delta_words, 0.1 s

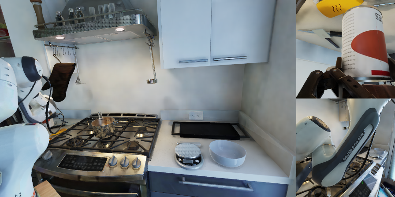R -831 364 1064, -38 65 66, -87 0 -50, 75. Camera 566, -2 25 97, 100 7 0

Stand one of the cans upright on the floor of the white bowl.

R right 26 up 29 near 16 tipaway 1 tipleft 1 close 40
